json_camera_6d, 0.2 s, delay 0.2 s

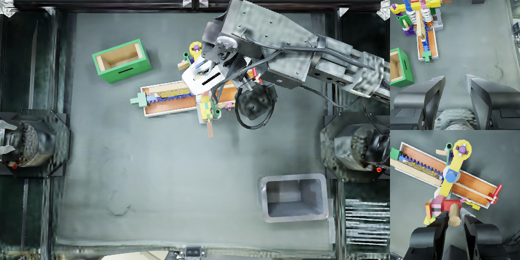R 47 -116 503, 1 7 100, 83 -55 3, 17. L -316 12 398, 70 7 71, -2 100 -7, 26. Camera 717, 0 -7 -100
{"right": {"position": [0.047, -0.116, 0.503], "rotation": [-0.554, -0.830, 0.064, 0.833, -0.553, 0.034], "gripper": 0.017}, "left": {"position": [-0.316, 0.012, 0.398], "rotation": [0.717, -0.032, -0.696, -0.025, 0.997, -0.072], "gripper": 0.026}}

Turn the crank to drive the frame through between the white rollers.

{"right": {"position": [0.050, -0.112, 0.505], "rotation": [-0.435, -0.898, 0.069, 0.900, -0.434, 0.025], "gripper": 0.011}, "left": {"position": [-0.314, 0.012, 0.400], "rotation": [0.724, -0.037, -0.689, -0.017, 0.997, -0.071], "gripper": 0.026}}
